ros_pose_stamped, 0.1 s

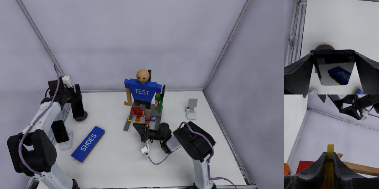R 336 21 130, 17 98 -3, -32 8 94, 12. L 507 406 219, 84 11 -53, 13 -99 1, 71. Camera -79 -18 836, 69 -1 -72, -2 -100 0
right_pose: {position: {x: 0.3360, y: 0.0210, z: 0.1301}, orientation: {x: -0.057, y: 0.715, z: 0.674, w: 0.175}}
right_gripper: {position: 0.0121}
left_pose: {position: {x: 0.5067, y: 0.4063, z: 0.2191}, orientation: {x: -0.874, y: -0.062, z: -0.482, w: 0.028}}
left_gripper: {position: 0.0706}

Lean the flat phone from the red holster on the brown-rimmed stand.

right_pose: {position: {x: 0.3361, y: 0.0210, z: 0.1302}, orientation: {x: -0.057, y: 0.715, z: 0.674, w: 0.174}}
right_gripper: {position: 0.0000}
left_pose: {position: {x: 0.5062, y: 0.4215, z: 0.2196}, orientation: {x: -0.886, y: -0.065, z: -0.458, w: 0.026}}
left_gripper: {position: 0.0290}
